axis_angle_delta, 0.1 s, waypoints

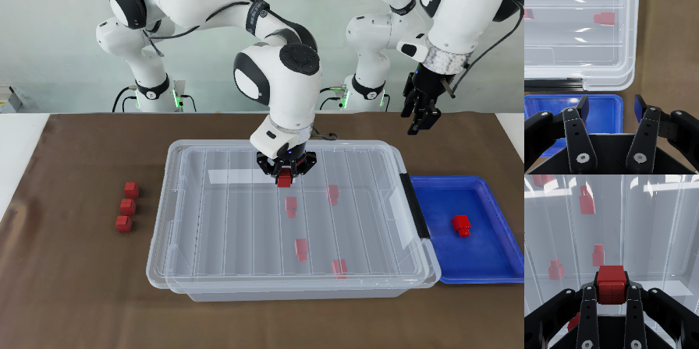R 567 39 198, 0 0 -100, -2 -100 0, 31. L 482 335 304, 0 0 -100, -100 0 0, 56. Camera 1062 -44 886, -59 4 -80, 2 100 3

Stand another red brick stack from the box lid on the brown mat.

right position: 0.0 0.0 2.0; rotation: 0.13 0.35 0.93 0.7; gripper: 0.0
left position: 0.1 -0.1 0.0; rotation: 0.24 0.72 -0.65 0.5; gripper: 5.6
